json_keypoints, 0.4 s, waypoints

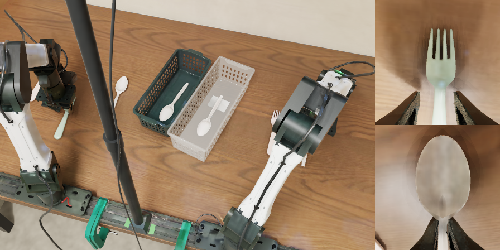R 364 -397 25, -4 2 -100, -7 -100 -1, 11. L 270 348 22, 0 0 -100, 13 -99 0, 37. Camera -278 -197 977, 52 14 -84, 26 -97 0
{"right": {"points": [368.3, -399.4, 144.6, 364.6, -381.8, 25.0, 362.5, -413.0, 24.5]}, "left": {"points": [269.6, 347.6, 141.8, 273.7, 319.8, 21.7, 266.5, 376.3, 21.9]}}

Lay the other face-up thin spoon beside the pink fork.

{"right": {"points": [376.4, -401.2, 137.5, 375.6, -388.8, 17.7, 375.5, -408.8, 17.3]}, "left": {"points": [264.5, 343.5, 130.7, 267.6, 314.6, 10.7, 260.2, 372.0, 10.6]}}
